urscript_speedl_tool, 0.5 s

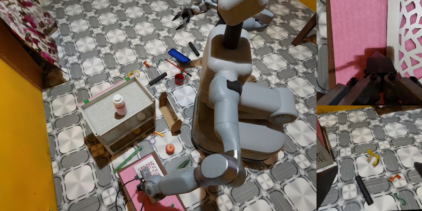R 113 831 1154, -81 57 -16, -22 -2 98, 101. L -108 1160 122, -33 94 11, 83 23 51, 0. Camera 1366, 0 87 50, 100 0 0

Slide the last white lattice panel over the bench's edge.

speedl(in_tool([0.000, 0.000, 0.000, 0.00, 0.00, 0.00]), a=5) # right
rq_move(0) # right
speedl(in_tool([-0.006, 0.008, 0.026, 0.00, 0.00, 0.00]), a=5) # left
rq_move(255) # left
